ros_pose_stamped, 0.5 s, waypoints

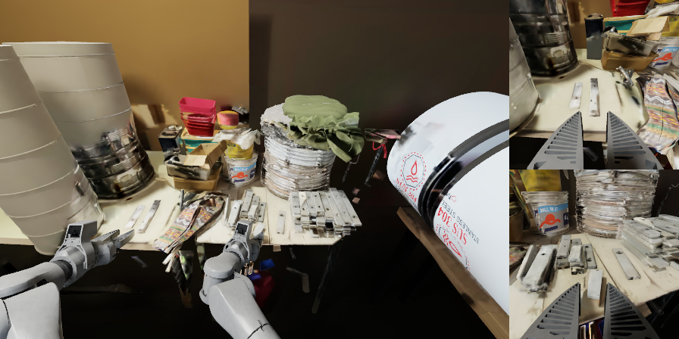R 595 23 33, 83 -26 -50, -30 -95 0, 42. L 531 479 95, 87 2 -49, 3 -100 0, 43. Base. Camera 52 27 670, 84 0 -54, 1 -100 1
right_pose: {position: {x: 0.5948, y: 0.0233, z: 0.0329}, orientation: {x: 0.855, y: -0.133, z: 0.495, w: 0.077}}
right_gripper: {position: 0.0425}
left_pose: {position: {x: 0.5313, y: 0.4786, z: 0.0954}, orientation: {x: -0.864, y: -0.010, z: -0.503, w: 0.008}}
left_gripper: {position: 0.0430}
base: {forward: 0.0000, left: 0.0000, turn_left: 0.000}

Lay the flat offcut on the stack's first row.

right_pose: {position: {x: 0.6008, y: 0.0233, z: 0.0189}, orientation: {x: 0.857, y: -0.117, z: 0.497, w: 0.068}}
right_gripper: {position: 0.0442}
left_pose: {position: {x: 0.5323, y: 0.4780, z: 0.0957}, orientation: {x: -0.864, y: -0.009, z: -0.503, w: 0.003}}
left_gripper: {position: 0.0437}
base: {forward: -0.0007, left: 0.0004, turn_left: 0.000}
